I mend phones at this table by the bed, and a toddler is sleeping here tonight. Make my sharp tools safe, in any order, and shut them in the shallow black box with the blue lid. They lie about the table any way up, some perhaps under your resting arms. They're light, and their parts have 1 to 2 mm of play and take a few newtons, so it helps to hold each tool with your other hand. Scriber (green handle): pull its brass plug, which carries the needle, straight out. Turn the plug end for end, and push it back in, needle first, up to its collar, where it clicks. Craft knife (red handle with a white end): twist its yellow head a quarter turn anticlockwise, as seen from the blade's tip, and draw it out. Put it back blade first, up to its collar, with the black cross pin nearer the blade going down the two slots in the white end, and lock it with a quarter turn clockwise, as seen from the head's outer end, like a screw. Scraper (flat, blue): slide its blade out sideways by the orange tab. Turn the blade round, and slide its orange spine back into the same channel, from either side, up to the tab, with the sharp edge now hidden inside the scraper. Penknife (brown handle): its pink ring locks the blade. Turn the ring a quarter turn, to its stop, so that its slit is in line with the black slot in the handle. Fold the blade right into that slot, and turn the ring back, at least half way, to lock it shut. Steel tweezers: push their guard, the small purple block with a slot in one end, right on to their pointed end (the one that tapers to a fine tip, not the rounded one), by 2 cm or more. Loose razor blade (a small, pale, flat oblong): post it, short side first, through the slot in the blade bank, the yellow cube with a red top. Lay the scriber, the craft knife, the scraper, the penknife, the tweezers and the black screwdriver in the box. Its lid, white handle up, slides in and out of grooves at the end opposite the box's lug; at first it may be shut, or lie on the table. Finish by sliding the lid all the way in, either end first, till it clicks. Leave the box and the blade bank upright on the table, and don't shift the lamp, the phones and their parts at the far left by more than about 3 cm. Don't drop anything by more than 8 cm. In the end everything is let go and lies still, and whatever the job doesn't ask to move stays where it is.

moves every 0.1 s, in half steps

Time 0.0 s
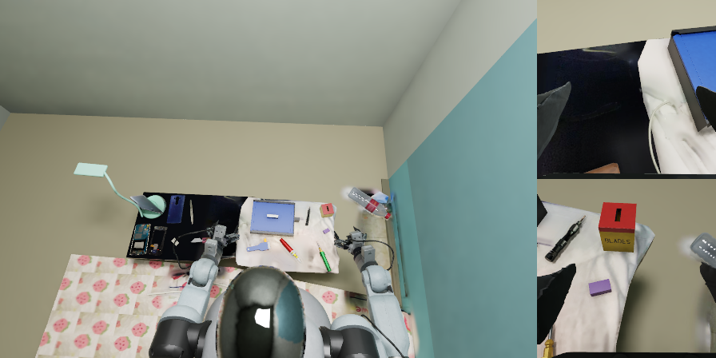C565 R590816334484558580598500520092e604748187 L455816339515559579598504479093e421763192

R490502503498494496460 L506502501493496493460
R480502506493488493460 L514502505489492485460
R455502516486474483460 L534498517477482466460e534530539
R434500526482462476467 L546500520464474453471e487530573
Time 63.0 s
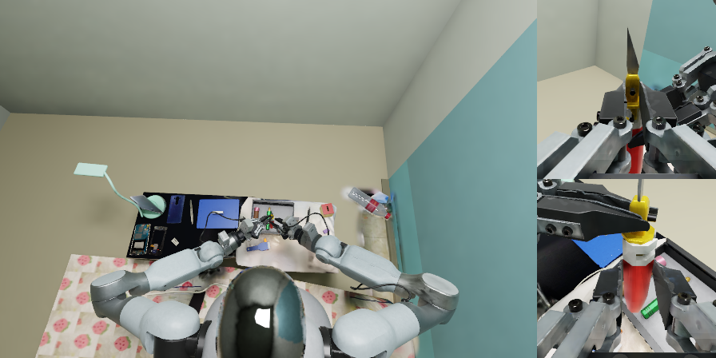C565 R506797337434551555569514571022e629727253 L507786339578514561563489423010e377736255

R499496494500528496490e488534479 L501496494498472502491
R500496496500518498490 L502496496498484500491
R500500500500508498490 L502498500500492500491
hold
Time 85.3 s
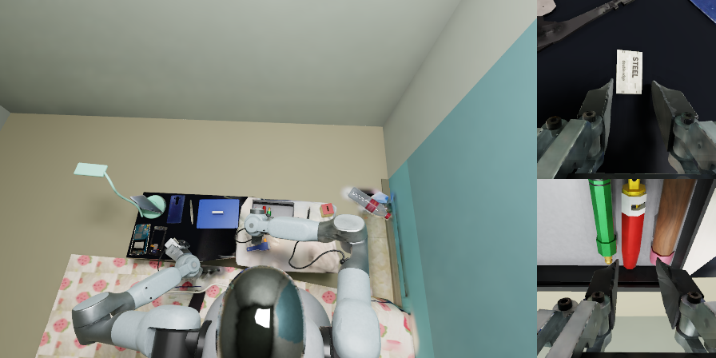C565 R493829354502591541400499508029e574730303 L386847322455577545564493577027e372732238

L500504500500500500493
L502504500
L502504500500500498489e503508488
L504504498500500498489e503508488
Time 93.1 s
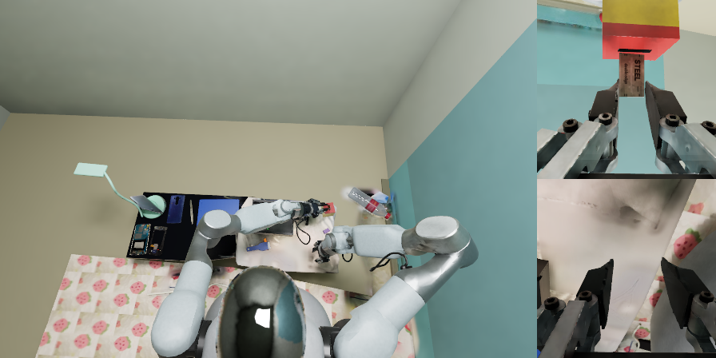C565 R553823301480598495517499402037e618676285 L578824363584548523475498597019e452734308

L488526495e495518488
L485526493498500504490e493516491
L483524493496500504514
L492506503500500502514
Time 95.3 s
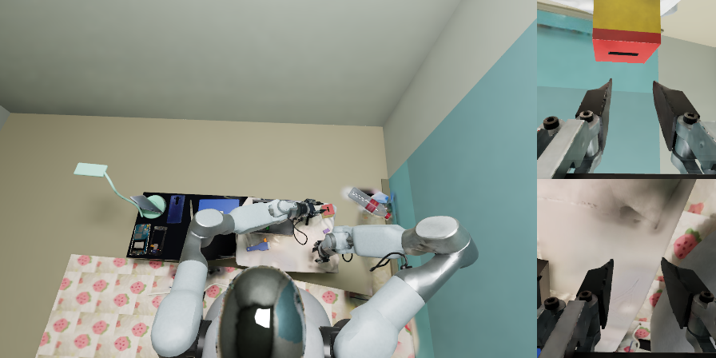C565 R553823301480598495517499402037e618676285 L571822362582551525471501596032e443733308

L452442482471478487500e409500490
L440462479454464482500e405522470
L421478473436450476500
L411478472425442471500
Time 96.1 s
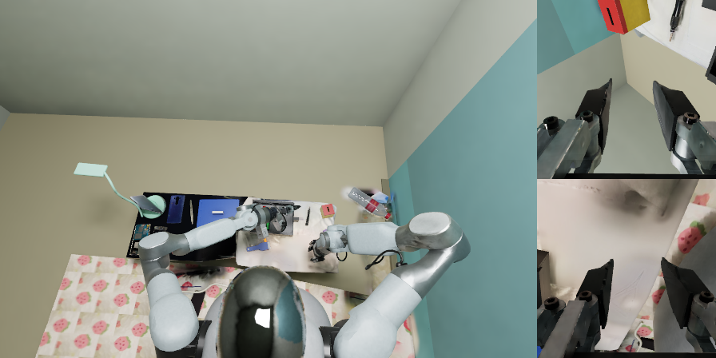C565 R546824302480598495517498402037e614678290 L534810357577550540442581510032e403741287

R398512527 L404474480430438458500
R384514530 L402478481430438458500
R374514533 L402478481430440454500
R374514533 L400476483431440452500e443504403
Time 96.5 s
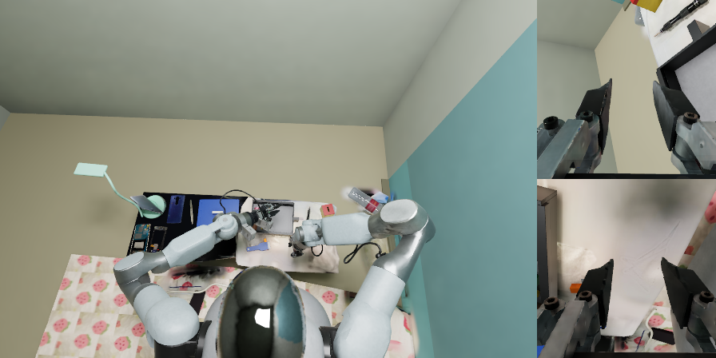C565 R523826308480598495518498402037e599685302 L512805354572549549482582446032e388742269

R375514535 L398480483433438452500e449500400
R377514535 L398480483433438452500
R392512532 L398480483435440450500
R408510528e418518527 L396478485437440447500
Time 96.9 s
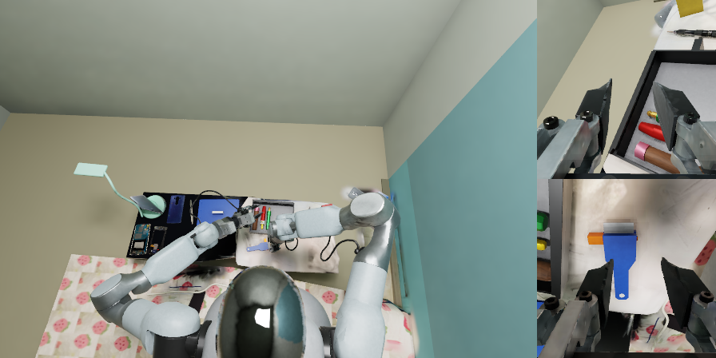C565 R500829314480598495518498402037e582693311 L491800351567548556539541418032e378739251

R439508519e439508519 L396482483437442445500
R461506516 L396482485439442443500
R485504507 L406486486445448449500
R494502503 L418490485454456456500
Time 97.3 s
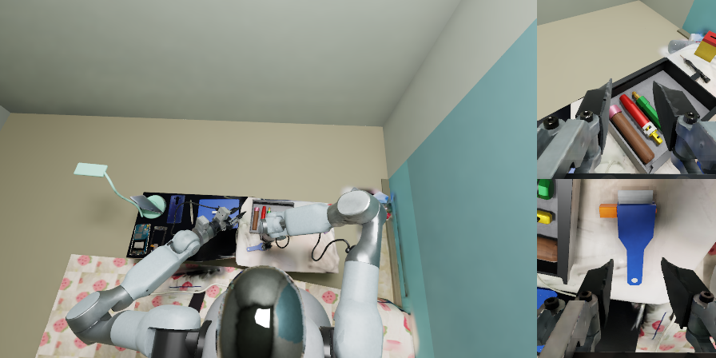C565 R493829316480598495518499402037e575694313 L471796349562548562575484436032e371730238

L445494491469470471500e488478461
L465498493482482482500e496490472
L487500493491492491500
L495506494
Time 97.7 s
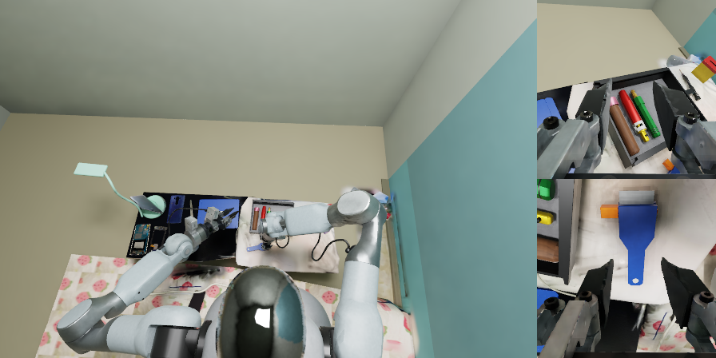C565 R493830316480598495518499402037e575694313 L465795348561548563579467448032e369727233

L500504498
L500504498
L498504496
L500504498
L500504498
L500504496
L500506496
L500504498
L500506498
L500506498
L500506498
R494512497 L500504498
R486524495 L500504496
R475546492 L498504498
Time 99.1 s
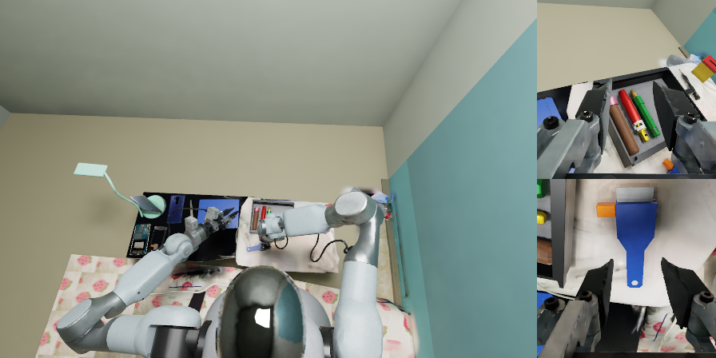C565 R491833315480598495517499402038e573697313 L465795348561548563579468448032e369727233

R467562491500498500500 L500504498
R471562493 L500504498
R482554498 L498504498
R492536503 L498504498
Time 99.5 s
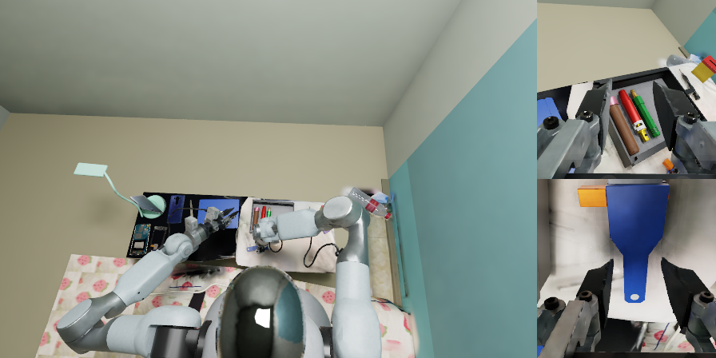C565 R486844314480598494518498402038e566706313 L465795348561548563579468448032e369727233

R496522502e501528494 L500504498
R498510502e508518495 L500504498
L500504498
R502500502500500500462 L498504498
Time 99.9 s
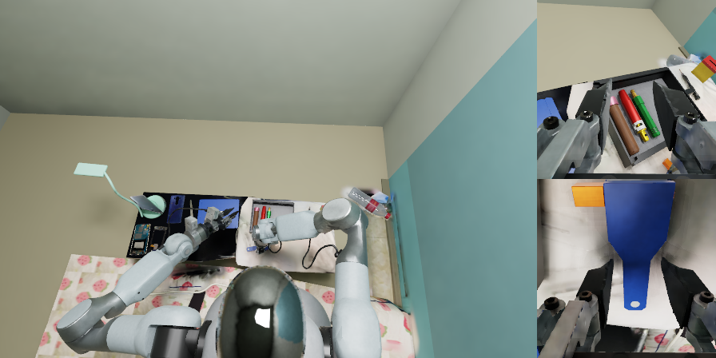C565 R485846314480598495518498402033e566709312 L465795348561548563579468448032e369727233

R502500502500498500462 L498504498
R502500502502498500473 L500504498
R502500502502500500481 L500504498
R502500502500500500481
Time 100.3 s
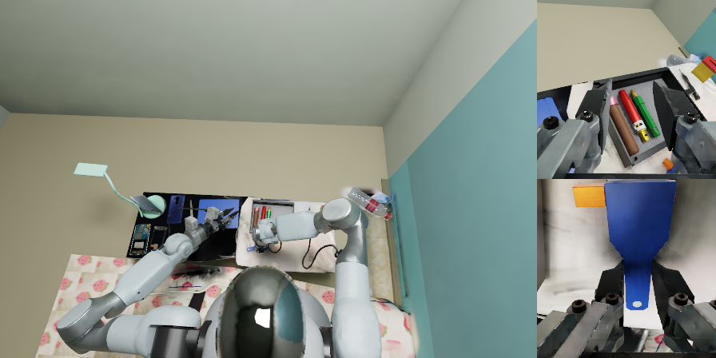C565 R485846314480598495519499402020e566709312 L465795348561548563579468448032e369727233

R502500502500500500481
hold
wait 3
R502486502
R502474502
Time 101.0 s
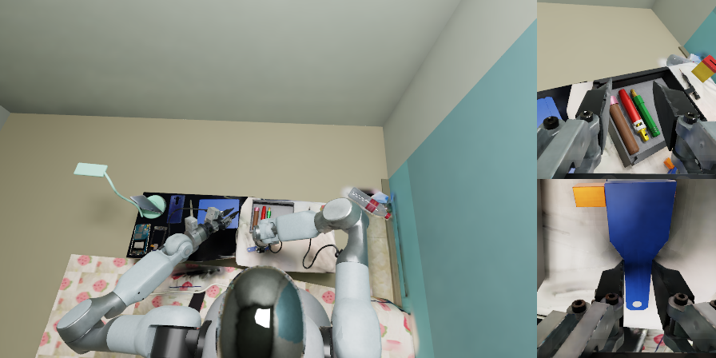C565 R486845314480598495519499402020e568708312 L465795348561548563579467448032e369727233

R498442502
R496418500500502502490
R498416504498522504490 L504498498
R504430504494540505490 L506498495
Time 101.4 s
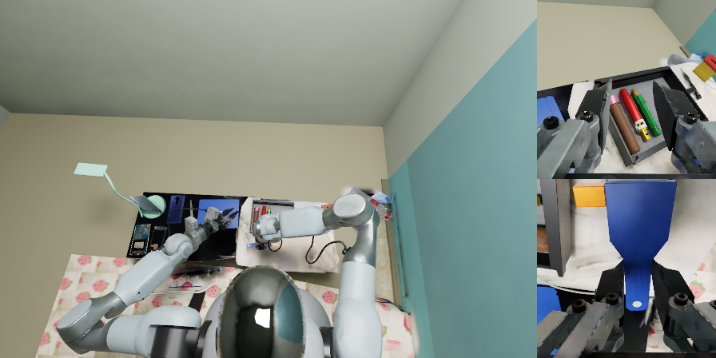C565 R487831315479598497507498400020e575702312 L465795348560548563580468449032e369727233

R509452505491566509490 L517492488498502498500
R509470507487586513490e583540464 L526486482498504496500
R514480503482596518490e581542459 L534482477495506494500
R515478511482600518490 L536484475495506494500
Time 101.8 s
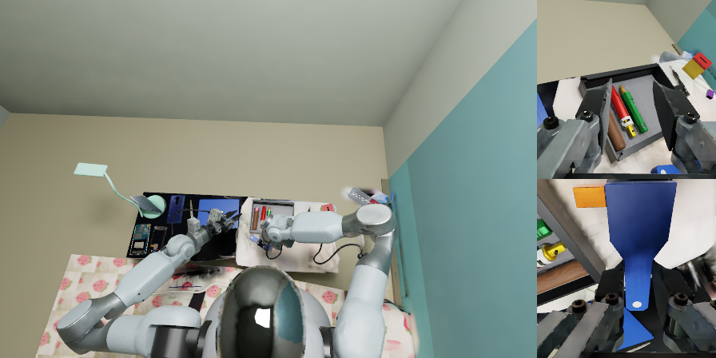C565 R490824319470595504446486417020e591709304 L470794344563549560577465448032e369727233

R515478509476602520490 L536480477498506496500
R513480507474600524490e567542444 L538480477496504496500
R515480513474598526490e563540440 L538480475496504496500
R517480511470596527490 L540478476497506494500
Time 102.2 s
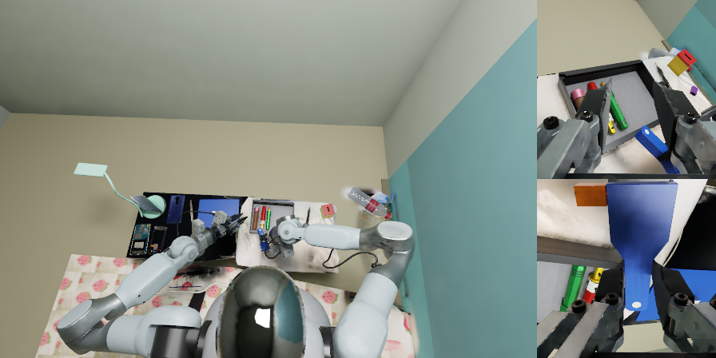C565 R494820323459591513410462480020e606719292 L476791340566549557575462447032e369727233

R517478509466596529490 L540478476495506494500
R515478513467594531490 L538480475496506496500
R517478515465592533490 L538476479498506496500
R515478513461592536490e539548418 L540478476497506494500
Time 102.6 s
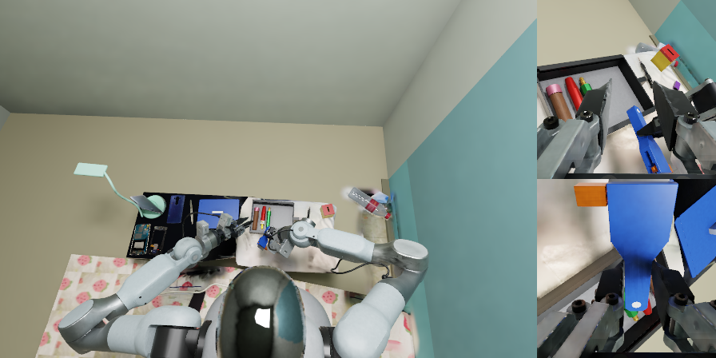C565 R499817326451585521432448552020e615726278 L483788334569549553572458445032e370728233

R515478515459590538490e533550415 L538476479497504494500
R515478515457588540490 L538478477496504496500
R520478516456586542490 L539480482496506496500
R520478518456586542490 L537482487498504496500
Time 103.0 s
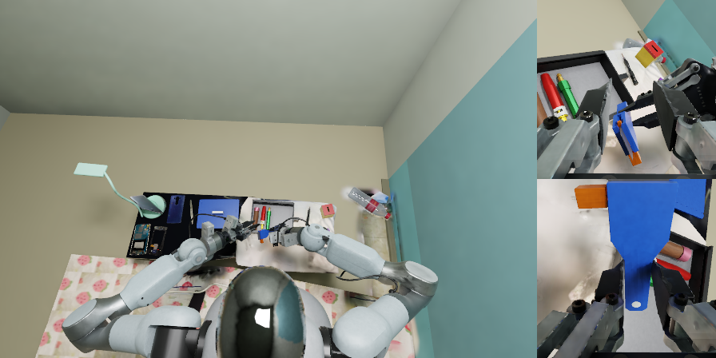C565 R503813329443577529497463593020e620735261 L490786330571550549570455445032e371731234

R520482516452584544490 L532492499e518534500
R517480515450580547490 L532500503500502496500e522538502
R524480518448578547490 L528504516
R522478520446576549490 L522512520
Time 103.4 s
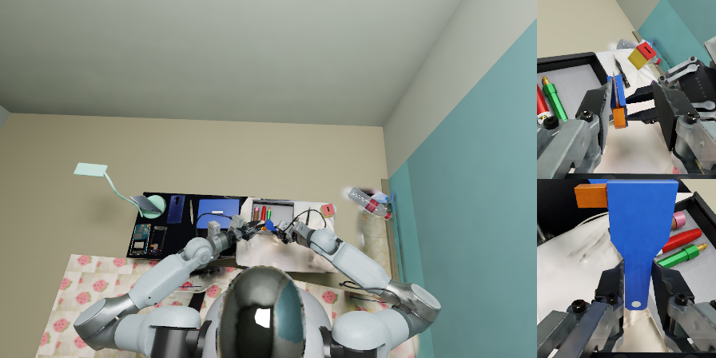C565 R507810331437569536557509582020e620744245 L496787331573549548568453444032e375738234

R518480518452566546490 L522510518
R515484515458558542490 L520510516
R513492511468540529490e502502476 L513506513
R507494507482524518490e516482503 L507504509
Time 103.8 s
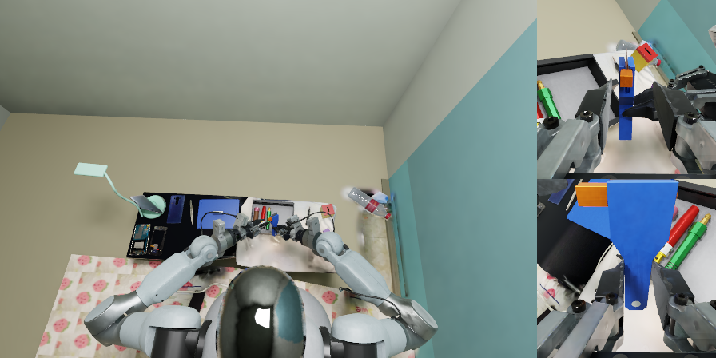C565 R509807332433562541574546550020e618749234 L499789333573549548568453444032e379742236

R507498507493510507490 L503500506
L500496504
L500496504
L500496504
L500496502
L500496502
L500496502
L500496502
L500496502
L500496502
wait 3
L507504505
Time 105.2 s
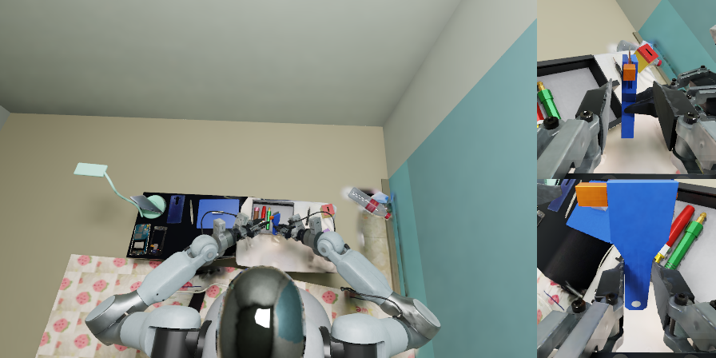C565 R510807333433562541574549547020e619748235 L500789334573549548568453444032e379743237

L513508509498502502500
L524518516
L530522523496500502500
L526522518e517516533
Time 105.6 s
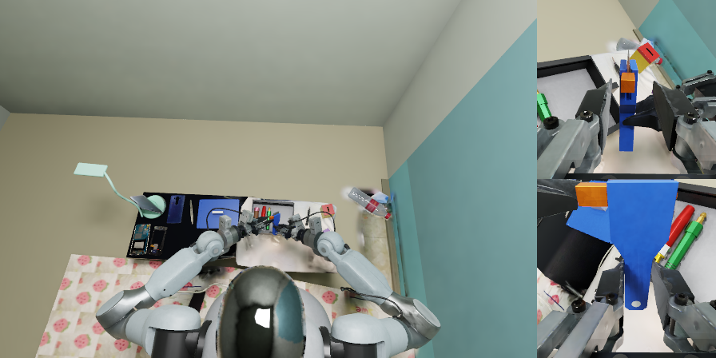C565 R510807333433562541574549547020e619748235 L505792337573550547569453444032e383748241

L515514513e506502528
L505510506
L500506502
L500502500500500500468
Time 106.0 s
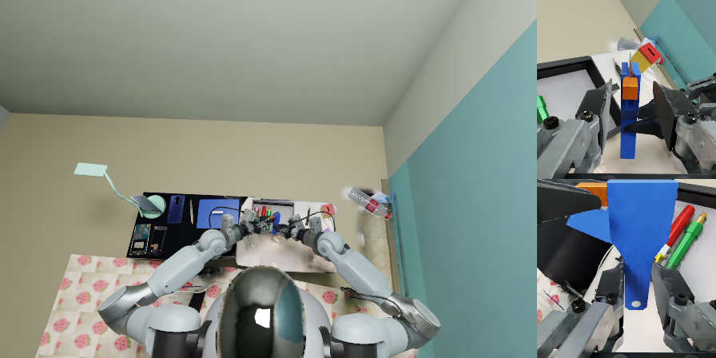C565 R510807333433562541574549547020e619748235 L506793338572551547569453444027e384748244

L500502500500500500468
L500502500500500500478
L502502500500500500490
L502500500500500500490
L502500500500500500490
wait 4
L496498496
L491496495
